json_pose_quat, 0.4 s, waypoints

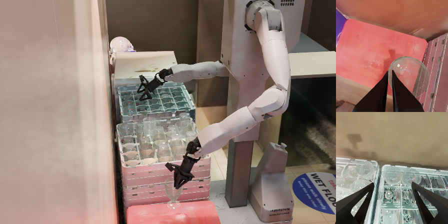R 594 -288 274, 78 -6 -62, 2 -99 13, 89. L 513 505 135, 45 17 -87, 24 -97 -6, 9. Base. Camera 853 2130 1381, -16 -88 -45, -98 18 0
{"right": {"position": [0.594, -0.288, 0.274], "rotation": [0.054, 0.900, 0.039, 0.432], "gripper": 0.089}, "left": {"position": [0.513, 0.505, 0.135], "rotation": [0.062, -0.962, -0.110, -0.243], "gripper": 0.009}, "base": [0.000, 0.000, 0.000]}

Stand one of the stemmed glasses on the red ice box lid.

{"right": {"position": [0.593, -0.288, 0.274]}, "left": {"position": [0.488, 0.542, 0.083], "rotation": [0.077, -0.953, -0.162, -0.244], "gripper": 0.000}}
